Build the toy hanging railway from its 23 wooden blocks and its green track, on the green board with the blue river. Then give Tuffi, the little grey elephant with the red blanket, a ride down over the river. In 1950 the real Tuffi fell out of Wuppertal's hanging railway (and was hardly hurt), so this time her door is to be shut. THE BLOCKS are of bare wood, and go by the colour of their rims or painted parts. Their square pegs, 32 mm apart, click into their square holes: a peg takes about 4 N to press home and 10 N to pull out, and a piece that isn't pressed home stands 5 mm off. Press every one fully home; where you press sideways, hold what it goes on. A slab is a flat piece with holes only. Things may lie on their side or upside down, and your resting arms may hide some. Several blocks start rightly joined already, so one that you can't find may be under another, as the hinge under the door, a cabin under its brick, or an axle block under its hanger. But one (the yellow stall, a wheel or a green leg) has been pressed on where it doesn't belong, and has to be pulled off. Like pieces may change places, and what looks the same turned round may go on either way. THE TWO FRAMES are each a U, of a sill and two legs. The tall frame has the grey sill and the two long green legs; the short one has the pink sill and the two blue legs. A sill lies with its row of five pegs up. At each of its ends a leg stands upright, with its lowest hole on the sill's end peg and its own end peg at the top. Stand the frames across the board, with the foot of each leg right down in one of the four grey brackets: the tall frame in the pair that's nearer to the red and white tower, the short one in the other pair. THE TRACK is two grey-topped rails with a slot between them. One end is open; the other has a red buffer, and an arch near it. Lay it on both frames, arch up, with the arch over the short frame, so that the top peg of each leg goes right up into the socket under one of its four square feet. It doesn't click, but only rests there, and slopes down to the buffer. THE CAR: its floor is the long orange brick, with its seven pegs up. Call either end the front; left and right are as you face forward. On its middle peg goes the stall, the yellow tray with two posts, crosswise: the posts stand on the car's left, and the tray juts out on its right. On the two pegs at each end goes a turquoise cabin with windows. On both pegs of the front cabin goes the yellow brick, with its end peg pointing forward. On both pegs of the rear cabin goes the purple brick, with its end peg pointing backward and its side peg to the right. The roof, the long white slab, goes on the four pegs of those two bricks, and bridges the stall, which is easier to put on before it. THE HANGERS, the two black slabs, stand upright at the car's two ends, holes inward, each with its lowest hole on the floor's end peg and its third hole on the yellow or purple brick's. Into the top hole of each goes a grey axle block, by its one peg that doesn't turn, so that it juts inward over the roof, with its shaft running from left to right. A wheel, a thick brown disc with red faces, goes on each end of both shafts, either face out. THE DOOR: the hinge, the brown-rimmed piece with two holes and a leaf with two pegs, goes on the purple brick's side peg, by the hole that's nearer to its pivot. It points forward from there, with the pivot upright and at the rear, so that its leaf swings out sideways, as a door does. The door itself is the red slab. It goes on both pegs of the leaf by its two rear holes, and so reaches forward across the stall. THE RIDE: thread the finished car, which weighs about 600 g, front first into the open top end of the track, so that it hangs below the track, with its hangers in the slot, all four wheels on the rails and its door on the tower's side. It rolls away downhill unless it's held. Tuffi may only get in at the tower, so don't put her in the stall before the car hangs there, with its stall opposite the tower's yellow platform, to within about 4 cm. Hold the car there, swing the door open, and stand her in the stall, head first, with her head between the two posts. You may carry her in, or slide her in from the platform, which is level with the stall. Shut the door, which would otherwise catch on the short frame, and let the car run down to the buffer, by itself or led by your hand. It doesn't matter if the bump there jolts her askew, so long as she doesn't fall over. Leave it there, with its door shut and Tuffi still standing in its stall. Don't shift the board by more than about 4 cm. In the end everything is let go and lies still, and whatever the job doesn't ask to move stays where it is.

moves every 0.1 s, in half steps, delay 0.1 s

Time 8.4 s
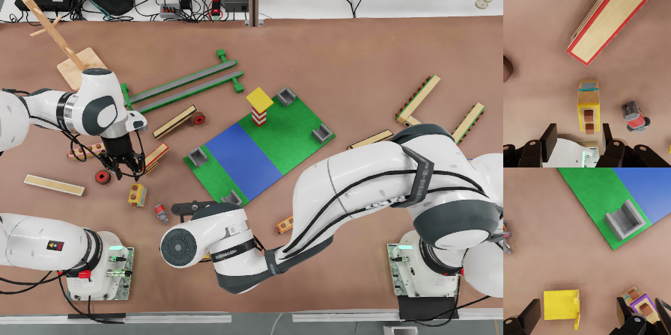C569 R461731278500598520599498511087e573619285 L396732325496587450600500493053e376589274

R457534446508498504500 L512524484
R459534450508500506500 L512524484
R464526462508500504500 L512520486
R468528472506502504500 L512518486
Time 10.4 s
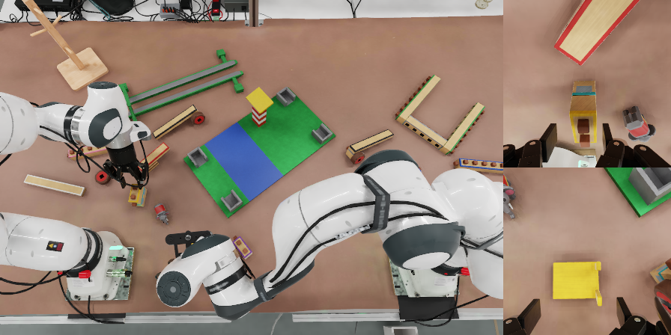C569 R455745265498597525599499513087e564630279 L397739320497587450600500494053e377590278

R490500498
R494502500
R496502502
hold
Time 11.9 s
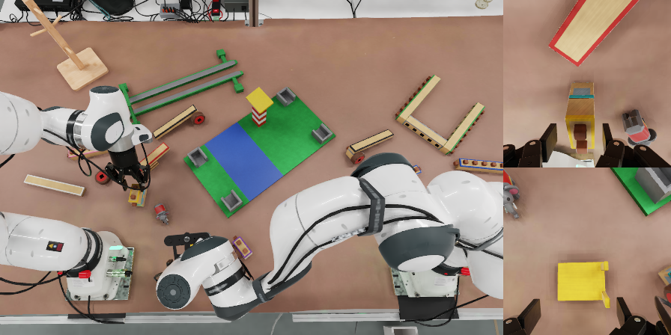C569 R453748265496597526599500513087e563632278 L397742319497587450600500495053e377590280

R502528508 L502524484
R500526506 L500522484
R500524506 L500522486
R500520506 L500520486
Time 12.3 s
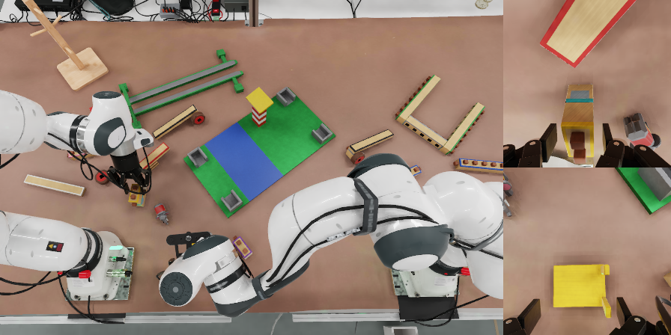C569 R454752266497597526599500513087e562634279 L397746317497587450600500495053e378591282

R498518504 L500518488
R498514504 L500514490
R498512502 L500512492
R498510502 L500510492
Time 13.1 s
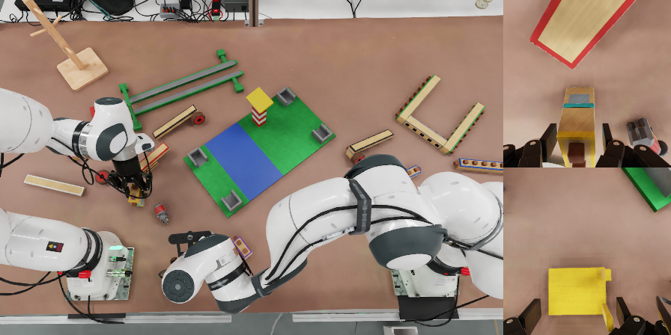C569 R454756267497597526599500513081e561636279 L397750315497586450600500495048e378591285

hold
hold
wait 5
R502500500500500500494 L500498500500500498493
R502500500500500500494 L500498500500500498493
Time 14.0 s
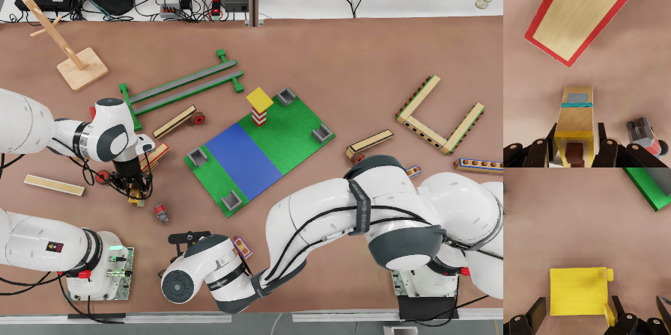C569 R453756267496597526599500513077e561636279 L397750314497586450600500494043e378591285

R502500500500500500494 L500498500500500500493
L498498502
L498498502
hold
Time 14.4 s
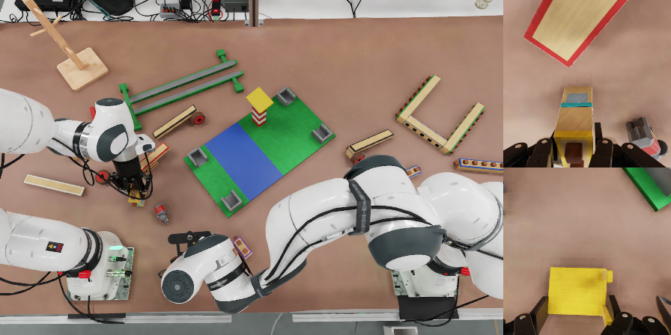C569 R453756267496597526599500513071e561636279 L398750314497586450600500495036e378591285

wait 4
R502500500500500500491 L498498502500500500492
R502500500500500500491 L498498502500500500492
R502500500500500500492 L498498502500500500492
R506504502
R508504502
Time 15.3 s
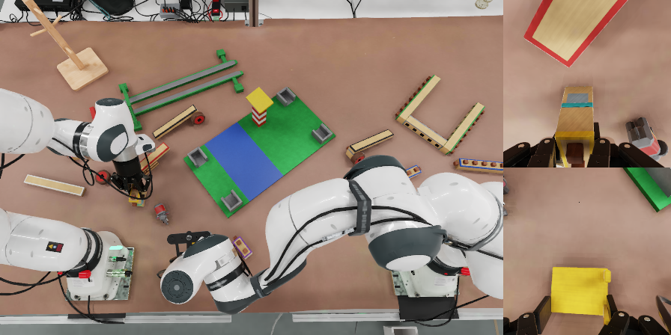C569 R453755267496597526599501513066e561636279 L398750314497586450600500495032e378591285

R508504502
R508504502
R508504502
R508504502
R508504502
R508504502500500498460 L498500500500500500468
R508504502
R508504502
R508504502
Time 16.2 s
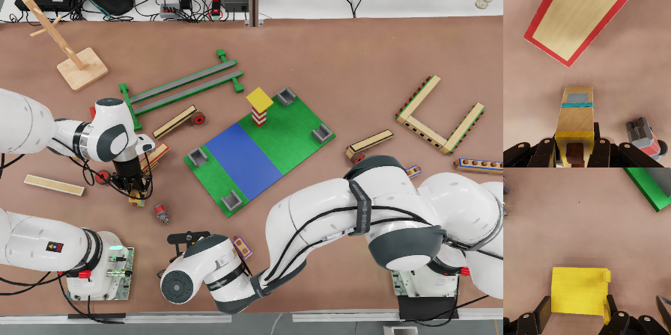C569 R453755267496597526599501513066e561636279 L397750314497586450600500495032e378591285

R508504502
R508504502
R508504502
R508504502
R508504502
R508502502 L500496500
R508500502 L500494500
R508492502 L500486500
R508484502 L500480500
R508474502 L500470500
R508466502 L500462500
R506460502 L500462500
R504454502 L500464500
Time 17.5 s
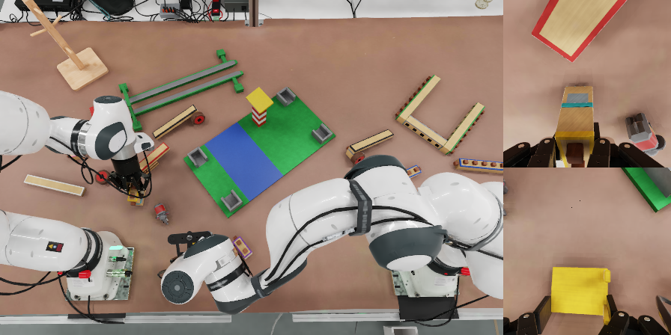C569 R453755267496596526599500513066e561635279 L397747315497586449600500495032e378591283

R500454500 L500474498
R500458500 L500484496
R500462498 L500490496
R500466498 L500494494
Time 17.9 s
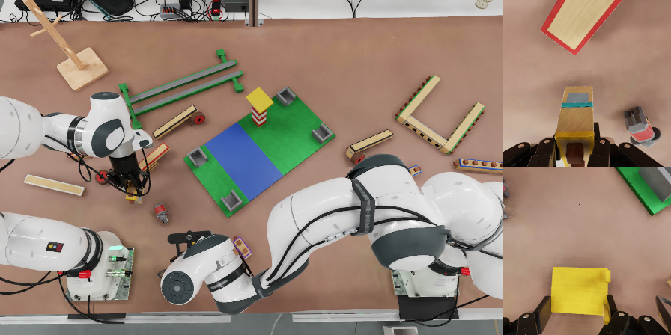C569 R454753268496596527599500513066e562634279 L397744315497587450600500495032e377590279

R500468498 L500496494
R498468498 L500496494
R498470498 L502496494
R498478496 L502496496
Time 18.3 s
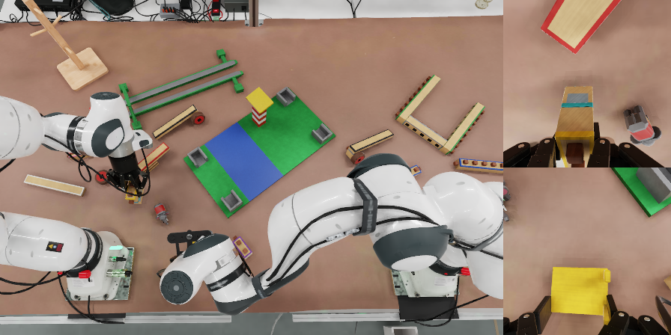C569 R454751268497596527599500512066e562633278 L397744315497586450600501495032e377590278

R500488496 L502496496
hold
R502506498
R500508500
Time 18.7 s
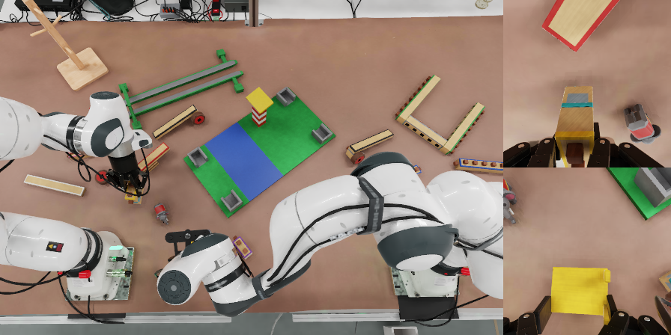C569 R454748267497596526599500512066e563632279 L397743315497586450600501495032e377590278

R498506498 L502502498
R496504498 L504502498
R494504498 L504502500
R494504498 L504502500
R494504498 L504502500
R494504498 L504502500
R494504498
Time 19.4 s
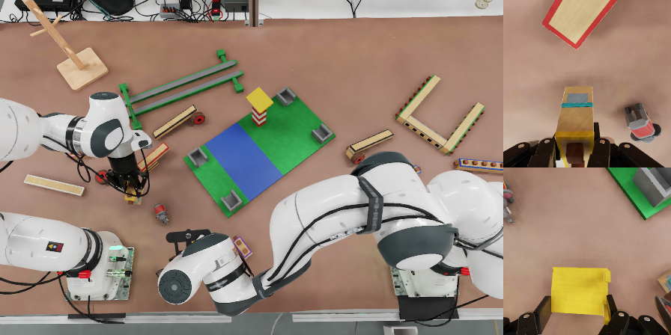C569 R454749267497597526599499513066e563632279 L397743314497586450600500495032e377590277

R494504498
R494504498
R494504498
R494504498
R494502498
R494500498
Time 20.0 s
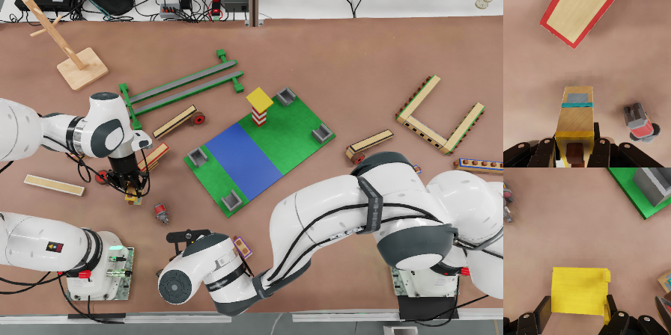C569 R454749267497597526599499513066e563632279 L397743314497586450600500495032e377590277

R494500500
R496500500
hold
hold
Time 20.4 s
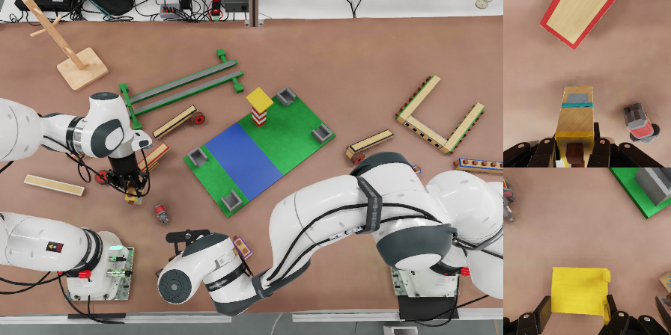C569 R454749267497597526599500513066e563632279 L397743314497586450600500495032e377590277

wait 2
R500480500
R502460500
R524434500502508500490
R548412502504514498490
R588388507508524498490
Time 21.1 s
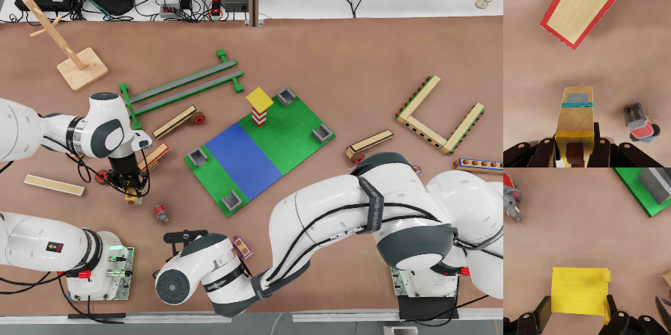C569 R452746266496597524599501512066e564631279 L397743314497587450600500495032e377590277

R622374509512534498490
R616402511512528496490
R622420521514528496490
R622438531512530496490
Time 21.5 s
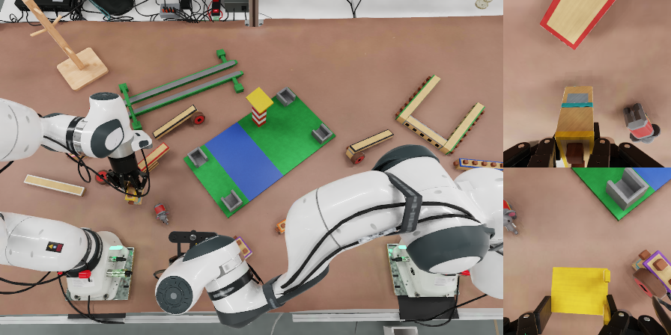C569 R460732265498596527600502501066e570621277 L397743314497587450600500495032e377590277

R626448537512534496490
R606458535510528498490
R610462543510530498490
R614466549510532498490
